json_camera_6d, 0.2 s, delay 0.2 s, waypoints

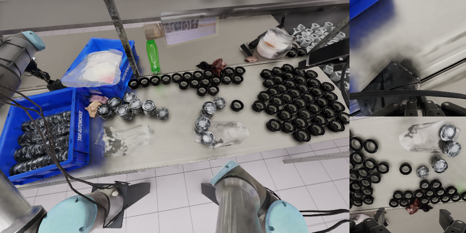R 365 -127 314, -1 -5 100, -100 -1 -1, 87. L -811 -227 788, 1 43 90, -96 -25 13, 9. Camera 651, -1 -43 -90
{"right": {"position": [0.365, -0.127, 0.314], "rotation": [-0.013, 0.999, 0.051, -1.000, -0.012, -0.013], "gripper": 0.087}, "left": {"position": [-0.811, -0.227, 0.788], "rotation": [-0.285, 0.864, -0.414, -0.958, -0.255, 0.129], "gripper": 0.009}}

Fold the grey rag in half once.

{"right": {"position": [0.365, -0.127, 0.314], "rotation": [-0.013, 0.999, 0.051, -1.000, -0.012, -0.013], "gripper": 0.087}, "left": {"position": [-0.811, -0.234, 0.773], "rotation": [-0.283, 0.865, -0.414, -0.959, -0.253, 0.127], "gripper": 0.048}}
